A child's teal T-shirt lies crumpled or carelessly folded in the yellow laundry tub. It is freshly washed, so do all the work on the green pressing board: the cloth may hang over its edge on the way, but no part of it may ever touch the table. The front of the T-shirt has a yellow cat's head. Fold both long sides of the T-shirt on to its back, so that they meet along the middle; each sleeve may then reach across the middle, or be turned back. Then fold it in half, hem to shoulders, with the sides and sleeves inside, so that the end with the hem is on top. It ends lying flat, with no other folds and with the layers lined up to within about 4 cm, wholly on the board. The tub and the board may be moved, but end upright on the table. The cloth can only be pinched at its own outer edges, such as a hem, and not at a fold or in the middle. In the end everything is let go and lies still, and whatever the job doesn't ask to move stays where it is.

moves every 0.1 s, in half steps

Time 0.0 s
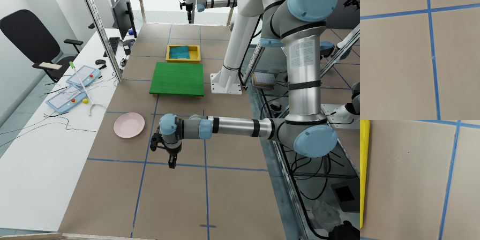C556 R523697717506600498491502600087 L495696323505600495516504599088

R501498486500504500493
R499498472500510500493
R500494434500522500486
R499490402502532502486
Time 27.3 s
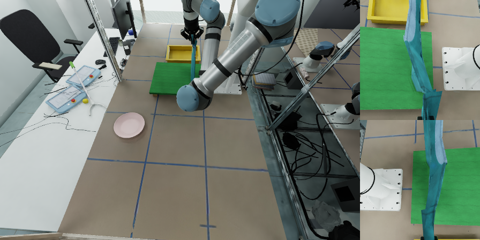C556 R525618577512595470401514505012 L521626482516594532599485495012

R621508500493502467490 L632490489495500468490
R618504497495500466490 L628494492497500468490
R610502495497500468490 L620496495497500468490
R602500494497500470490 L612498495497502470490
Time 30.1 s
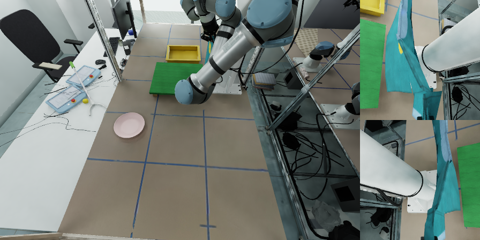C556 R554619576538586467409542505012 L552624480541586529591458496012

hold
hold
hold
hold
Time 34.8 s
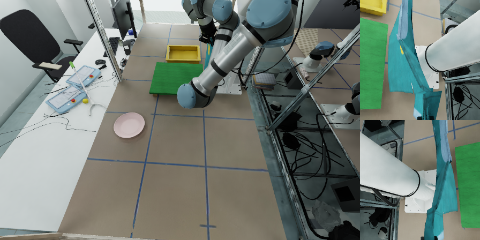C556 R551623576538586467409542505012 L549629480541586529591458496012

R402574505 L402572505
R378576508 L378574506
R360578509 L358578506
R346582511500498502490 L346582505500500502490
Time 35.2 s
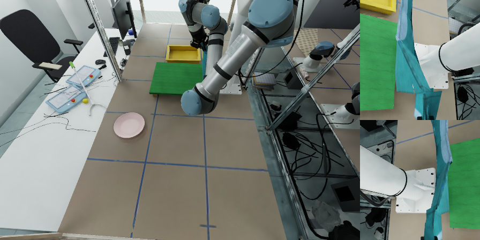C556 R538632576538586467409542505012 L536637481541586529591458496012

R340590511501498506490 L338590506501500506490
R336596512501500508490 L334596504501500508490
R336606512501500510490 L334606504501500510490
R334614512501500510490 L332614504501500510490
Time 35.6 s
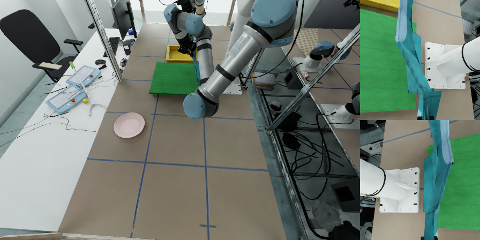C556 R518643577536587467408539505012 L517648482539587529592461495012

R334622512501500508490 L332622504501500508490
R333628514 L332626504
R333634514500500498490 L332630504500500498490
R331636514499500492490 L331634502499500492490
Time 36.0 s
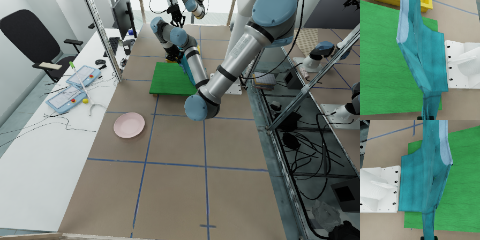C556 R498657578534588467407537505012 L496663483537588529593463495012

R337642514499500486490 L338636504499500486490
R342642511498500484490 L344638505498500482490
R354648510498500480490 L356644504498500480490
R362652511500500476490 L366646505500500478490
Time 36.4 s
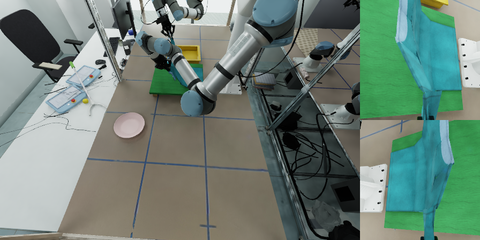C556 R479675579540586467410543505012 L477680484543586529590457495012

R376656510500500474490 L380650504500500474490
R388658509499500472490 L392652504499500472490
R402656505497500472490 L406650505499500472490
R414652504497500472490 L418648506499500470490
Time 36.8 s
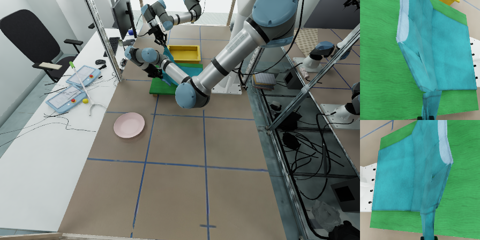C556 R464693580549581467416553505012 L463698484552581528585447496012

R428642503497500472490 L430636505499500472490
R438632504498498474490 L442628504500500474490
R452614503498498476490 L456608502500498476490
R462598502498498480490 L466592503498500480490
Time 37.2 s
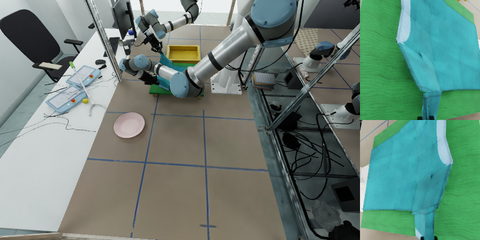C556 R456708581557575466421561504012 L456712485560575528579439496012

R474574500498500484490 L476570502498500484490
R484556500499500488490 L484552502499500488490
R492536499499500492490 L490534503499500492490
R498522498 L496520502
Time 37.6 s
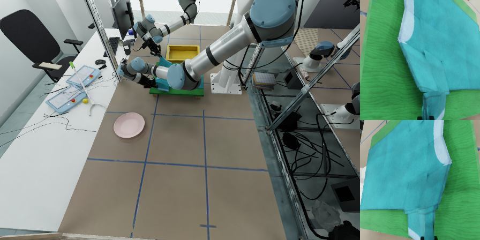C556 R453716581561571466425566504012 L453721485565571528575434496012

R500512498 L498512502
R502508498 L500506502
R502506498
R502504498
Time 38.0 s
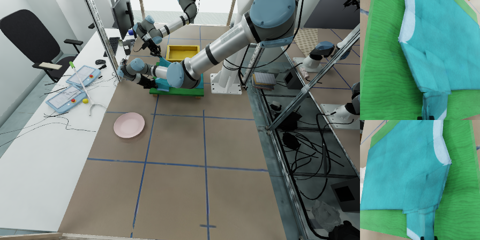C556 R453717581562571466426567504012 L453722485565571527574433496012

R502504498
hold
hold
hold
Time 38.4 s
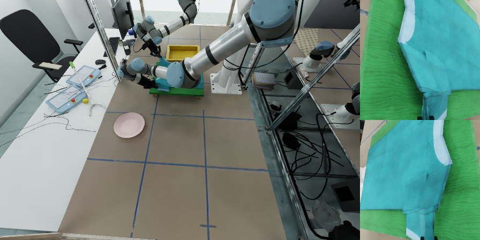C556 R453718581562570466426567504012 L453722485565571528574433496012

hold
hold
R500498500500500500528 L500500500500500500528
R500498500500500500528 L500500500500500500528
R500498500500500500528 L500500500500500500528
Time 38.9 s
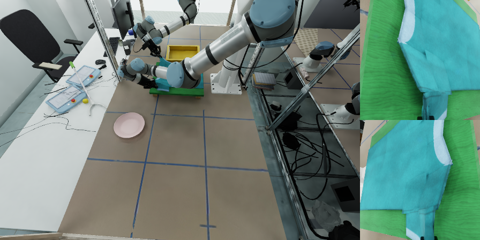C556 R453718581562570466426567504013 L453722485565571528574433496015

R500498502500500500528 L500500500500500500528
R500500502500500500525 L500500500500500500522
R500500502500500500509 L500500500500500500508
hold
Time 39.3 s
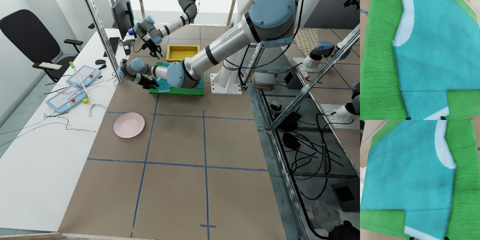C556 R453717581562570466426567504040 L453722485565571528574433496040

hold
hold
hold
hold
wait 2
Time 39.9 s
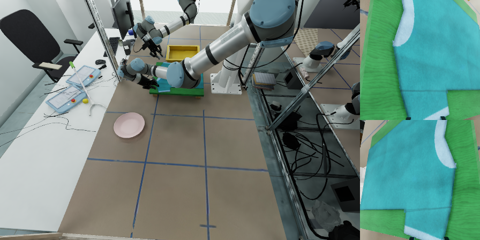C556 R453718581562570466426567504040 L453722485565571528574433496040

R496496502500500500476 L496496498500500500476
R494492503500500500476 L494490497500500500476
R487480507500500500492 L485480493500500500492
R479468508500500500492 L479470490500500500492
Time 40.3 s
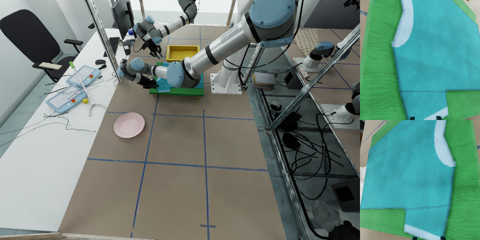C556 R453717582562570466426567504024 L453721485565570528574433496023

R473456511500502502507 L470456483500498500510
R471448515502502502522 L468448481498496502523
R484446522506510503514 L479444472494488503512
R499446528511518505505 L493442465488480505506
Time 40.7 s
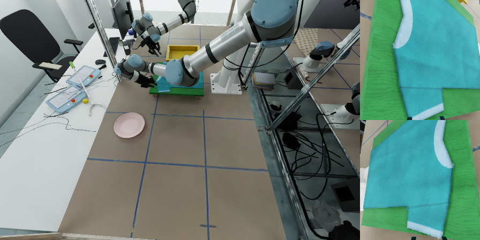C556 R450713583562571466426567505035 L450717484565571528574433497037

R528452536519532506500 L518442452481466510500
R553462545527546509500 L541444442475454512500
R575468551531556511500 L560446436469446515500
R590470556535562513500 L574448433466438517500
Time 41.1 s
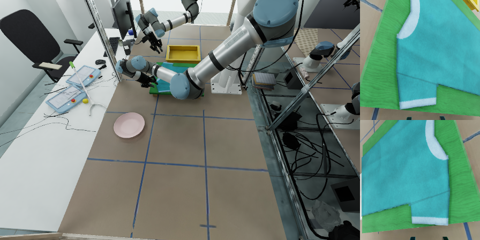C556 R454708589553577464426562524037 L453710478556577531576437517038

R598474563537566512500 L581454440464434518500
R601476569540568514500 L583460446464432518500
R600482577540570514500 L581470460462430520496
R596488583540570514500 L582480470462430520500
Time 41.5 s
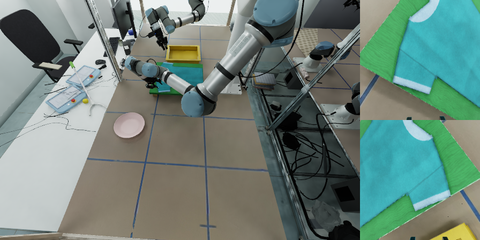C556 R465705598538585465433552553037 L462705471542585531572448546038

R595492587540570514495 L581490482462428520495
R591496590540570514495 L577494487464430520490
R589496592540570516494 L573496491464430520500
R587498594540570516490 L574498493464430520500
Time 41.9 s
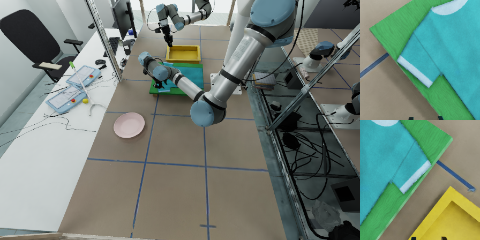C556 R475705607525592470447539575035 L471704469528592527560461569033

R587498594540570516500 L572498493464430520500
R588498596538570516500 L572498493464430520500
R588498596538570514500 L571498491462430520500
R588498596538568514500 L573500491462430518500
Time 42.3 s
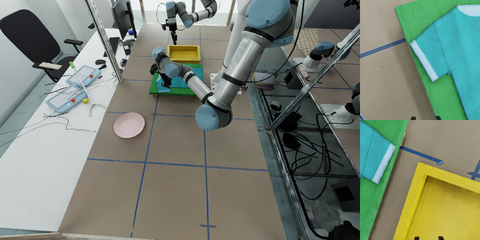C556 R486705619512597481470522593027 L480704469514597518540478589027

R581498591536564515500 L569500489464434518500
R576498585535560513500 L563500490467440517500
R561498568527548511500 L551500491473452513500
R547498552523538508500 L539498492479462510500
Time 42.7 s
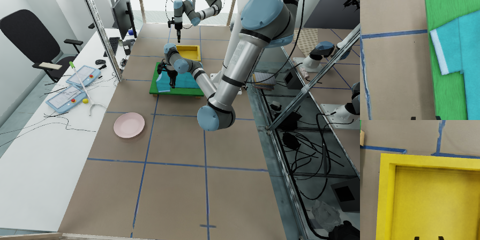C556 R496705631502600495496505600027 L488704468503600505513495599027

R531498533515524505500 L525498494487476507500
R520498518508514503500 L516500494492486505500
R511500509504508502500 L508500497496492502500
R506500503 L504500498
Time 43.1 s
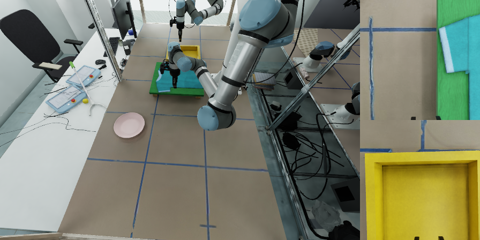C556 R498704635500600500504500600027 L491704468500600501506499600027

hold
hold
hold
hold
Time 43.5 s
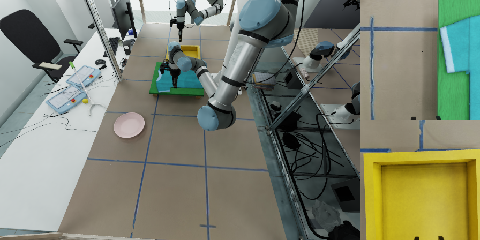C556 R499705635500600500505500600027 L491704468500600501505499600027

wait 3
L501510514
L503520530
L509544569
L510568606500498500500
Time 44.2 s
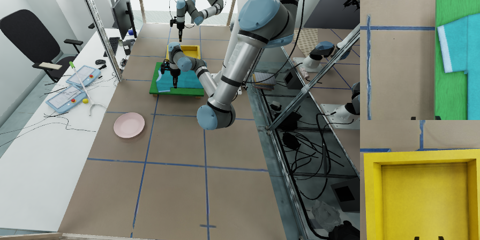C556 R499705635500600500505500600027 L492706471500600500505500600027

L515584633
L517596653
L515586637
L513572615
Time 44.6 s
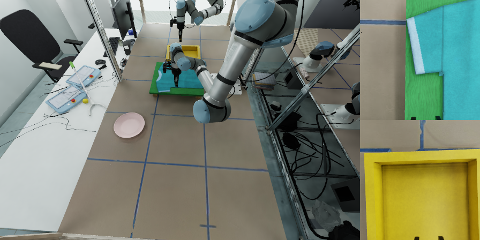C556 R499705635500600500505500600027 L493717487500600500504500600027

L510548579
L507530550
L505516528
L501508514
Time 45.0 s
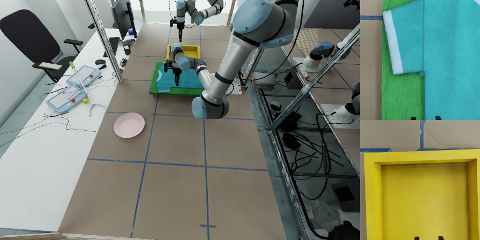C556 R499705635500600500505500600027 L494721494500600500504500600027

L501504508
L500502504
hold
hold
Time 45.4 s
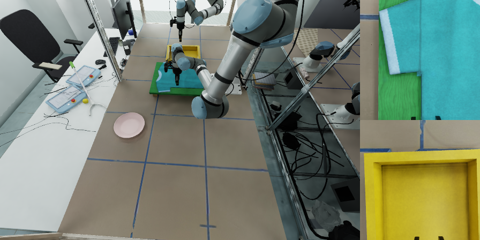C556 R499705635500600500505500600027 L494722495500600500504500600027

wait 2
L494510499500498500506
L488520499500498500506
L482536498500498500506
L478550498500498500506
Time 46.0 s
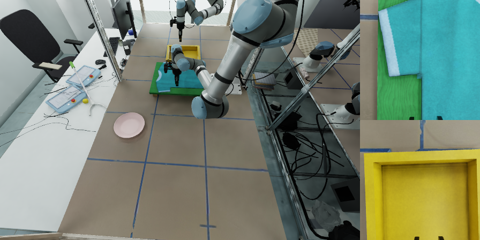C556 R499705635500600500505500600027 L493724495500600500503500600032

L480548500
L486542499
L492530501500500500467
L496518500500500500467
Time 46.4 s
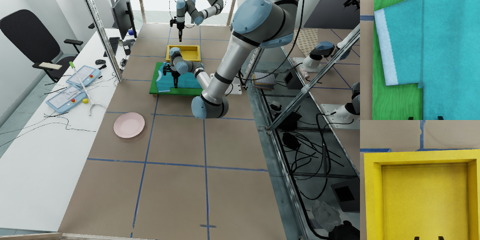C556 R499705635500600500505500600027 L491729495500600500503500600033

L498510500500500500467
L500506500
L500502500500500500477
L500502500500500500489
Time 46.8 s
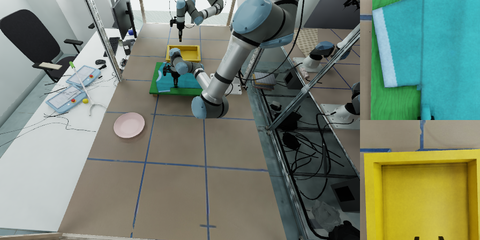C556 R499705635500600500505500600027 L491730495500600500503500600011

L500500500500500500489
L500500500500500500489
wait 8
L500490504
L501480506
L501454514
L500430520498500500490
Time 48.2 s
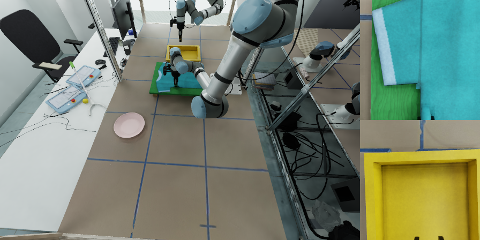C556 R499705635500600500505500600027 L492729495500600500503500600012

L499406536494500501490
L499390548488500501490
L499390570478500502490
L500394586468500501490
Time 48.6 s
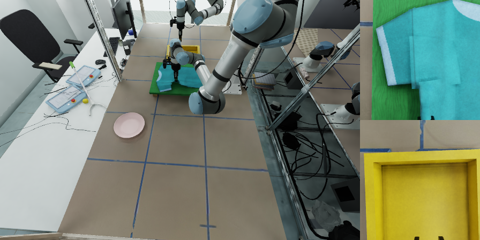C556 R499705635500600500505500600027 L492718500500600497503503600012

L500414604456500502490
L505434618446500501490
L506468624438500502490
L506496626432502503490
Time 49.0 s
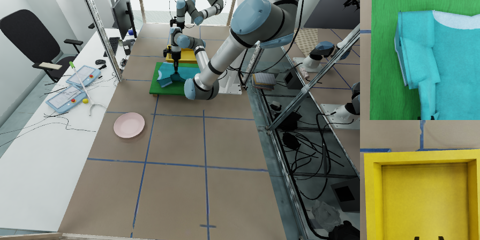C556 R499705635500600500505500600027 L491709513499598478502522598012

L507530614432502503490
L508556602434502502490
L507570578444500501490
L506578558452500501490
